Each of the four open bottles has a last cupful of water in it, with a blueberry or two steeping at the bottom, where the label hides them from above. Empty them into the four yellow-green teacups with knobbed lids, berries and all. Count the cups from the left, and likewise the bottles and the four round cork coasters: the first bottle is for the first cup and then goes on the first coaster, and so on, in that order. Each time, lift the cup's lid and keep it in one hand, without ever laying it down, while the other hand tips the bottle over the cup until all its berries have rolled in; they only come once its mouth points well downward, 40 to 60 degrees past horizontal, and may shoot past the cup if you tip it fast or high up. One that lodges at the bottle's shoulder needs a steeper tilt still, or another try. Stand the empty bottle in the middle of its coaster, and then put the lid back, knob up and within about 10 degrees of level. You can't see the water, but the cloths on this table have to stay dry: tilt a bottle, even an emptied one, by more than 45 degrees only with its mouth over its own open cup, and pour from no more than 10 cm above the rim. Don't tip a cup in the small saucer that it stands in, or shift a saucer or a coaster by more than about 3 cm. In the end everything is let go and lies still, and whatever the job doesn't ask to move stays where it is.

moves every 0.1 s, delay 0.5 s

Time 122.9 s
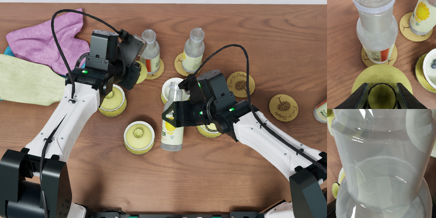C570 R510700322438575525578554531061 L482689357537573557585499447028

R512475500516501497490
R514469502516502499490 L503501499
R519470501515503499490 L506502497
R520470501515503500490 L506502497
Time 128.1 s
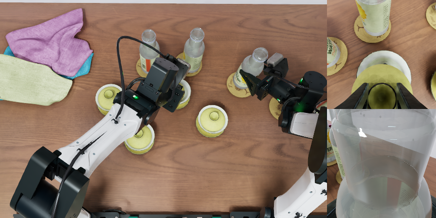C570 R568696356440520578579499561061 L510696344537573557585499447028

R497511498497499501490
R497509498497499501490
R497508498497499501490
R497505498
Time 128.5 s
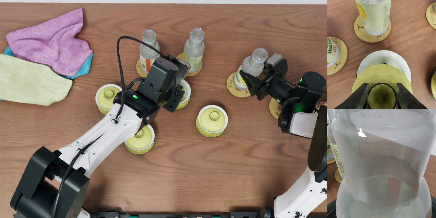C570 R568698357440522577579500561061 L510696344537573557585499447028

R497505498
R497505498
R497505498
R498505499
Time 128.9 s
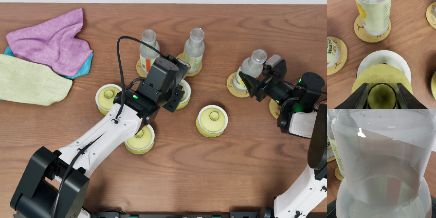C570 R568699356440522577579501561061 L510696344537573557585499447028

R498504499
R498502499
hold
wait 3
R499500499500500501531 L503501503501500499490
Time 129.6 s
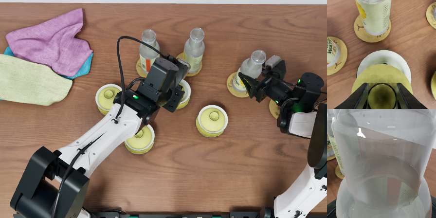C570 R568700356440523577579502561061 L510696344537573557585499447028

R499500499500500501531 L505503506502500499490
R500500499500500500518 L508507509503500498490
R501500498 L508510511503500498490
R507497489 L507513510
R513495480 L505517508
R519493473 L503515504
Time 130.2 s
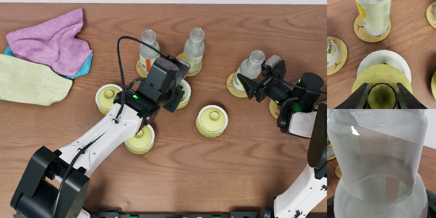C570 R568700356440523577579502561090 L510697345537573557584499447028

R519488473 L501512502499500500490
R515486476503499498500 L499510500
R510488479503498498500 L498510499499500501490
R507490482503498498500 L498509499
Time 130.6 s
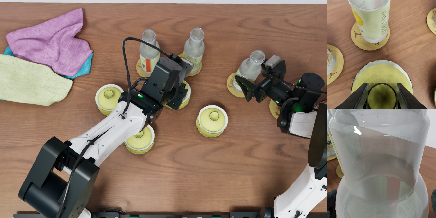C570 R570701353440525576579505560090 L513701349538571559584499446028

R506491484504498499500 L498509498498500501490
R505492485503499499500 L498509498
R504493486 L498508498
R504492487 L498507498
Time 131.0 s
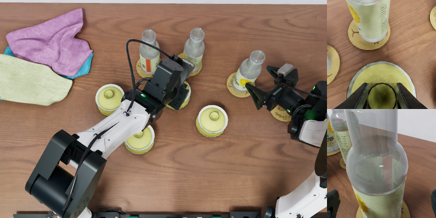C570 R576699348441525577580506560090 L514703349538571559584499446028

R504493487 L498506498
R505494487 L498507498
R502494490 L498507498
R500494492 L498506498
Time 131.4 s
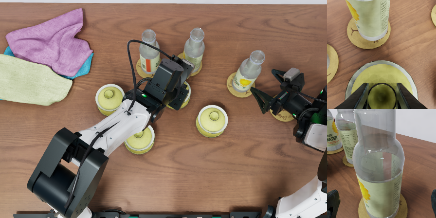C570 R579698345440524577579505561090 L514705349538572558584499446028

R499495493 L498506497
R499496493 L498506498
R499496494 L498506497
R499496494 L497506497
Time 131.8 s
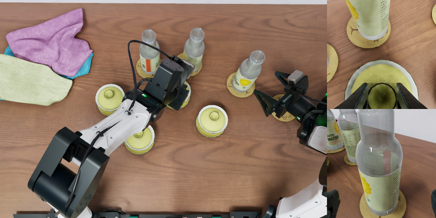C570 R580697343440524577579505561090 L514705349538572558584499446028

R500496496 L497506497
R500498497 L498504498
L498503498
L498503498
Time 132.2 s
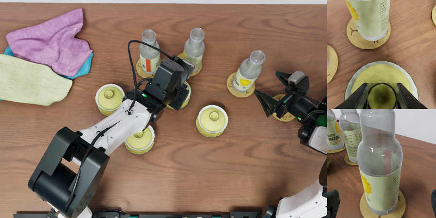C570 R580697342440523576579504561090 L514705349538572558584499446028

L498503498
L498503498
L498503498
L498503498
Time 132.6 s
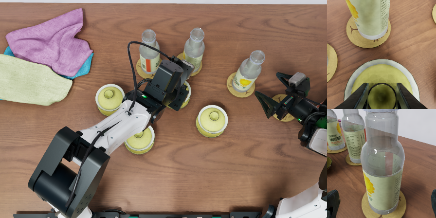C570 R580696341440523577579503561090 L514706349538572558584499446028

L499503498
L499503498
L499502498
L499502498
L498502499
L499502499
L499502498
L499502498
L499502499
L499502499
hold
R508501490500503500500 L500501500499500501526
R516501481500506500500 L500501500499500501526
R524501473500508500500 L502496503501500499515
R526500470501509500500 L506486508504500497500
R522499473502508500500 L506485508505500497500
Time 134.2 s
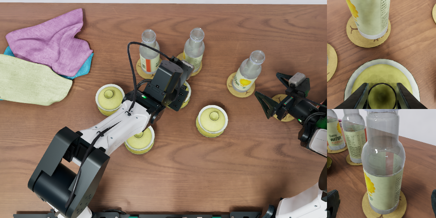C570 R580696341440523577579503561090 L514706349538572558584499446028

R522500474502508500500 L505480508505500497500
R525500474501509500500 L505474507506500496500
R527501472501510500500 L505468507507500495500
R529500474502511499500 L511463500507502495500
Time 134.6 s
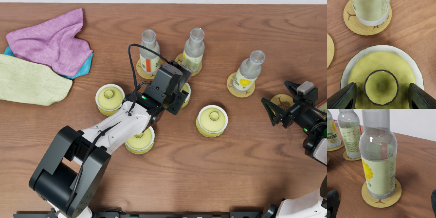C570 R588696333448524582585505552090 L512709347536576555584499446052

R530500475502512499500 L517460493507505495500
R530501477502512499500 L521462487506506496500
R533500481502512499500 L527466480505509496500
R536501485501511499500 L531470475504510497500
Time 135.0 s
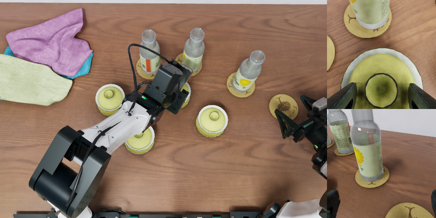C570 R597697324460523589591506540090 L512709347536575556584499446052

R535501488501510499500 L531471474504510497500
R538500494501509498500 L530474473503510498500
R539499499500507498500 L528475476503510498500
R537498501500506498500 L526475480503509497500
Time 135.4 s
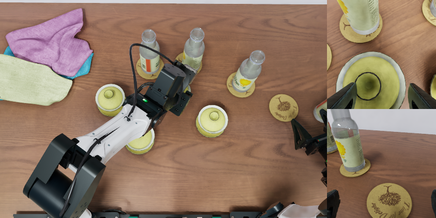C570 R609697316475522594597505524090 L517703343540573555581499442052

R532499502500505498500 L524473485504507496500
R522501502500503499500 L518472493505505495500
R520502503500503499500 L517471495505504495500
R521501503500503498500 L516471496505504495500
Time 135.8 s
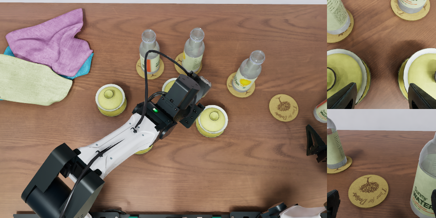C570 R619697313487522597599506512090 L526702333545575548574499433052

R522501504499503499500 L517472495504504496500
R521500504 L517471496505504495500
R519501504 L517470498505503495500
R518503503499503499500 L517469499505503494500
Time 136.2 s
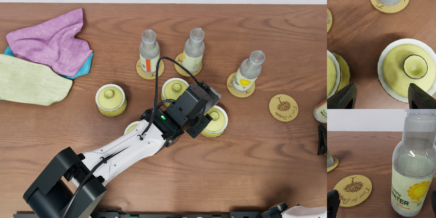C570 R626697312491522597600504508090 L530702327547576545570499428052

R518503503499503498500 L517469500505503494500
R518503503499503499500 L517468500506503494500
R516502504 L516469502506502494500
R513502503 L514469504505502494500
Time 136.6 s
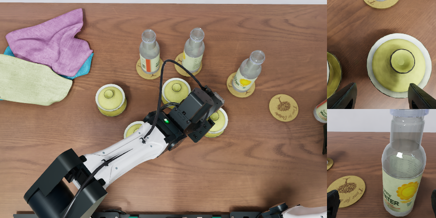C570 R629696313492522597600504507090 L532703324547578542568499426052

R511502503 L512469506505501494500
R511502503 L512469506505501494500
R511502503 L511470507506501494500
R511502503 L511470507506501494500
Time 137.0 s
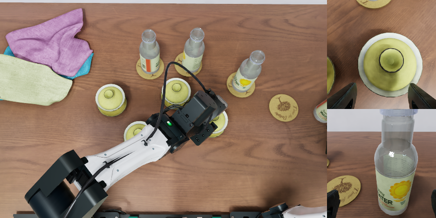C570 R631696313494522597600504506090 L534703322548578541566499425052

R509502503 L509474505505501495500
R506501502 L506483503503501496500
R503501501 L503493500
hold
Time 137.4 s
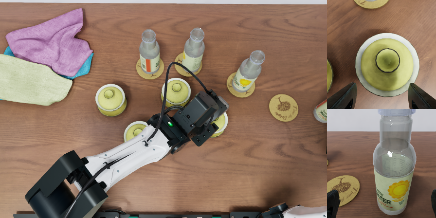C570 R632696313494522597600504505090 L534702322548577541566499425052

hold
hold
hold
hold
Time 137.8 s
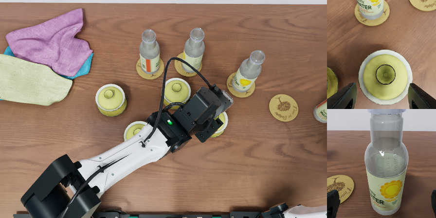C570 R634697314495523597600503504090 L537695324552573544565499424052

hold
R500503512 L506507503
R501506524 L512513506501500499500
R499510531499500503500 L514520508
R497511530498500505500 L511527507499499502500
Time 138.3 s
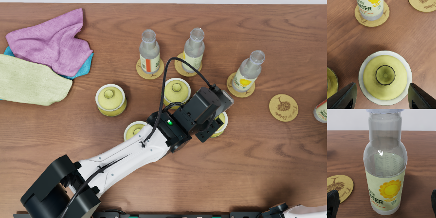C570 R634697314496523597600503504090 L537695324552573544565499424052

R499509525498501505500 L508527506
R500508520498502504500 L507521505
R499506517498502503500 L503519503498499502500
R498505514498501503500 L501517503498498502500
R498504513 L500517502497498503500
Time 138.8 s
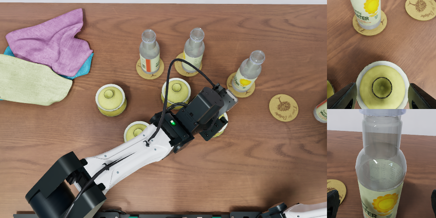C570 R635698322495521598600499505090 L541697326555570546564499424052

R498504511 L498519501497498504500
R497504510 L498519501497499504500
R497503510 L498518501497499503500
R497503511 L498519501497498503500
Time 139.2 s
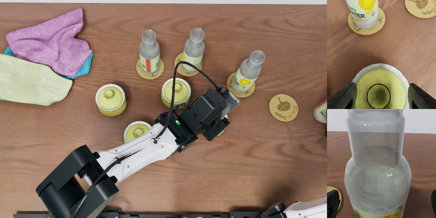C570 R635700328495522597600502504090 L543700327556570545564499423052

R497502509 L498518501497498503500
R497502506 L498517501497498503500
R498502503 L498516501497498503500
R498501503 L498515501497498503500
